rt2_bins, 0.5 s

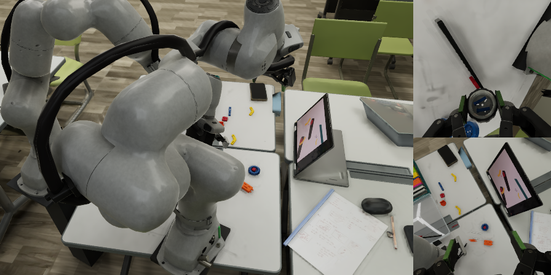R 345 -363 393, 47 1 -88, 0 -100 -1, 87. L 176 -163 63, -50 2 -86, -73 -54 42, 51. Camera -476 -591 962, 64 34 -69, 48 -88 0

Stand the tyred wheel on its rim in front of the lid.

0 128 128 128 128 128 128 0 101 145 123 180 119 177 225
